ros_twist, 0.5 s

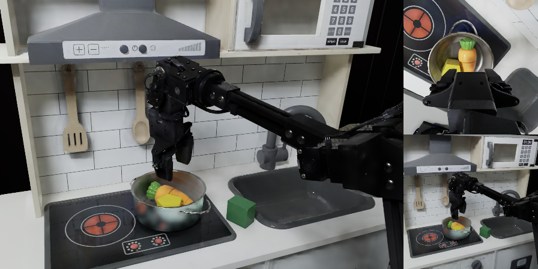R 377 101 95, 16 -10 -98, 57 -80 17, 42. Camera -99 289 356, 83 -41 -38, -42 -90 4

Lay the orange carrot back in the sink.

twist: {linear: {x: 0.013, y: 0.023, z: -0.014}, angular: {x: 0.00, y: -0.02, z: 0.03}}
gripper: {position: 0.043}
